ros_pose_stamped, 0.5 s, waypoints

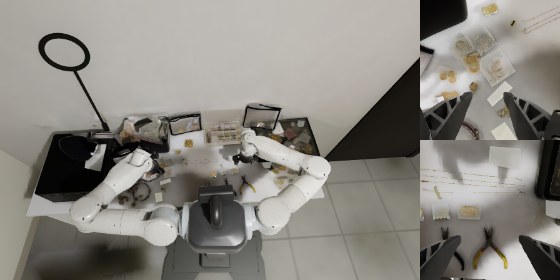R 358 -188 117, 0 0 -100, 9 -100 0, 79. L 355 307 111, 19 -17 -97, -46 -89 6, 43. Camera -174 21 1326, 51 -2 -86, -6 -100 -2
right_pose: {position: {x: 0.3577, y: -0.1883, z: 0.1167}, orientation: {x: -0.999, y: -0.043, z: 0.000, w: 0.002}}
right_gripper: {position: 0.0795}
left_pose: {position: {x: 0.3545, y: 0.3073, z: 0.1105}, orientation: {x: 0.964, y: -0.232, z: 0.112, w: 0.059}}
left_gripper: {position: 0.0431}

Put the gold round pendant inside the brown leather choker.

right_gripper: {position: 0.0804}
left_pose: {position: {x: 0.3618, y: 0.3417, z: 0.0426}, orientation: {x: 0.962, y: -0.272, z: -0.003, w: 0.011}}
left_gripper: {position: 0.0427}
